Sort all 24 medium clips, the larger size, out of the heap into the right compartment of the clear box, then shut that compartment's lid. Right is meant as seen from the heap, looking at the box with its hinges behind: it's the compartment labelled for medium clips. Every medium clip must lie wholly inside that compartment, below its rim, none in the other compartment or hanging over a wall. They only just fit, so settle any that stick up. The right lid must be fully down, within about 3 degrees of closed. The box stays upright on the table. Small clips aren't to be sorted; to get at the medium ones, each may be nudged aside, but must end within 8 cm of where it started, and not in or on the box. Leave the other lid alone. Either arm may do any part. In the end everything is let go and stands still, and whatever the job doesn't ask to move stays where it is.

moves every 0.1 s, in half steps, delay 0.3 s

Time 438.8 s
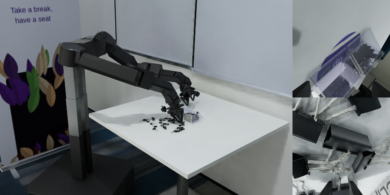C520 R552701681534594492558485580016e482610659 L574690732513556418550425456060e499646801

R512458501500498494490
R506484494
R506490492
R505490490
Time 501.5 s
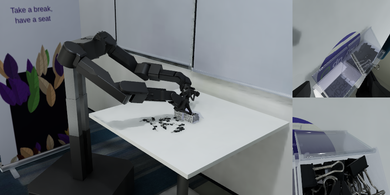C520 R570692692574567510545461420001e471636650 L574690732513556418550425456060e499646801

R492506506
R492506506
R494508504
R494506504
R494506504
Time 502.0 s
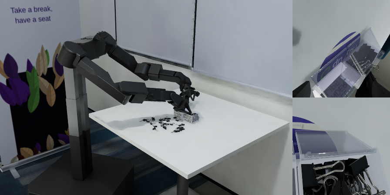C520 R570692692574567510546461420001e471637650 L574690732513556418550425456060e499646801

R490506509
R487506511
R488502509
R492496506
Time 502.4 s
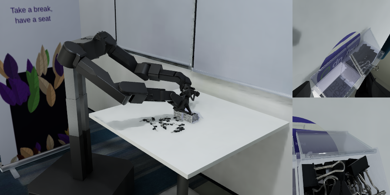C520 R570692693574566510546462420001e470637649 L574690732513556418550425456060e499646801

R496492502
R498486500
R498482498
R500476498
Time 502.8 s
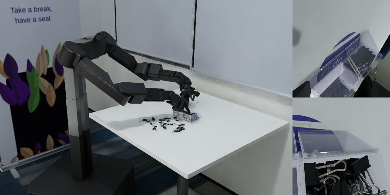C520 R568692694573567511546462420001e470638648 L574690732513556418550425456060e499646801

R502472498
R504468500
R506464500
R506462502
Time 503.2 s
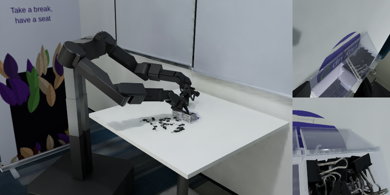C520 R566692694572568510547462421001e469638647 L574690732513556418550425456060e499646801

R508464500
R512468499
R512472499
R514474499
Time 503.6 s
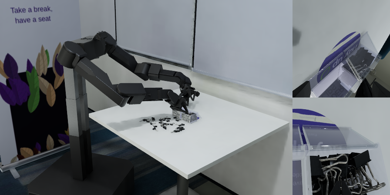C520 R564690694572569510548462421001e468638645 L574690732513556418550425456060e499646801

R514474499
R512474499
R510478499
R508484502
R508486500
R506490498
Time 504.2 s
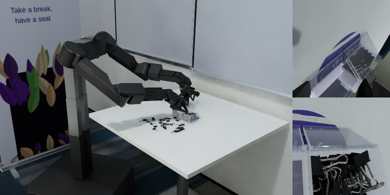C520 R564690694572568511548462421001e468638645 L574690732513556418550425456060e499646801

R504494500
hold
hold
hold
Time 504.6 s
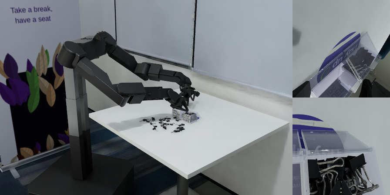C520 R565688694573568511547462420001e468637644 L574690732513556418550425456060e499646801

R495490484500496506500
R492480468503490514500
R495472450501492512500
R497476448500496508500
R490488470500494508500
R491498490500496506500
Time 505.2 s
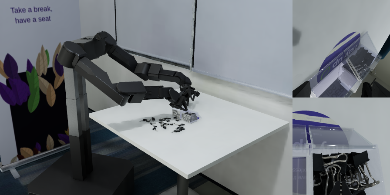C520 R564686692567572516554467422001e468635642 L574690732513556418550425456060e499646801

R495496490500496504523
R493496486500496506523
R495496476500498506512
R495496474500498506500
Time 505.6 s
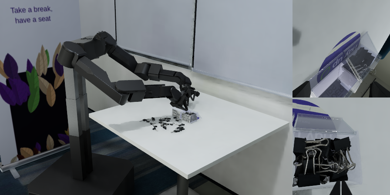C520 R562684687562576519559471424012e467631637 L574690732513556418550425456060e499646801

R495498476500498506500
R495500476500498506500
R497502478
R501504482
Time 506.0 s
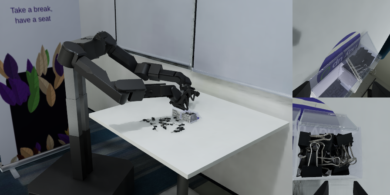C520 R561682685558578522562475426023e467630635 L574690732513556418550425456060e499646801

R499504488
R500504492
R500504492
R500504492
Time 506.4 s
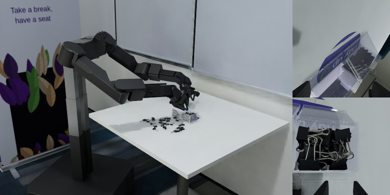C520 R561682683557579523563475426023e467629634 L574690732513556418550425456060e499646801

R500504492
R500504494
R500502496
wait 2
R510506503508498498500
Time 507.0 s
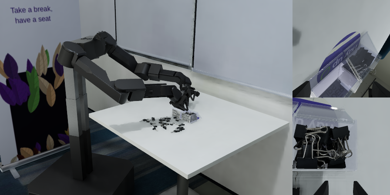C520 R561682682557579522563475426023e467629634 L574690732513556418550425456060e499646801

R520510507518496495500
R522514505520500497500
R519514511516500497500
R515512519514498497500
R507510516508498500500
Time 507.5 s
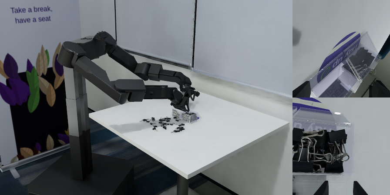C520 R564684681559575530563480425023e467629634 L574690732513556418550425456060e499646801

R507510514508500500500
R511506517512498497500
R511510519512498497500
R511510517510498497500
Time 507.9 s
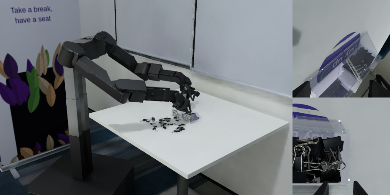C520 R566685681560572535563483424023e468629636 L574690732513556418550425456060e499646801

R507506514506498500500
R503504510
R503498514
R503494516
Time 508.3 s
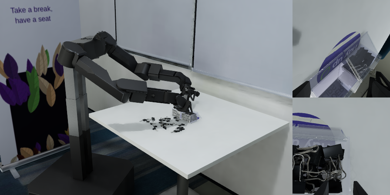C520 R568686683561568540564487424023e469629638 L574690732513556418550425456060e499646801

R501494516
R503494516
R501496516
R501496512
R500498504
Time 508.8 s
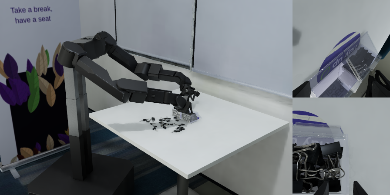C520 R568687683561568540564488424023e470629639 L574690732513556418550425456060e499646801

hold
hold
R504500504
R508502508
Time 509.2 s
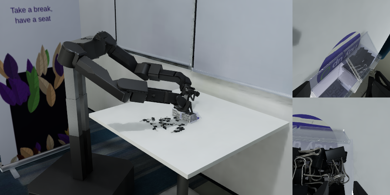C520 R568687684561568541564488424023e470629640 L574690732513556418550425456060e499646801

R508502508
R506506508
R508510504
R506510504
R504506500
R500506496
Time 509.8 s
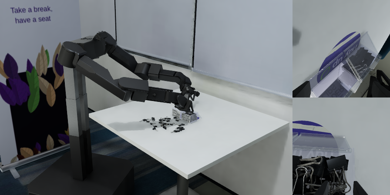C520 R570686686561567542564489424023e471628642 L574690732513556418550425456060e499646801

R500508494
R498506496
R498506496500500500483
R498504498500500500483
